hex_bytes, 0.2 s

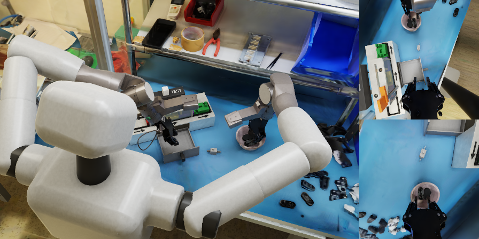R 272 1049 762, -10 99 5, -27 -7 96, 31. L -16 978 703, 42 91 5, 10 0 -99, 34. Camera 1108, 0 78 63, 100 0 0

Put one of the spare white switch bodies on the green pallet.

81B8357587A38EA8B79158547F58457EA8018318BB
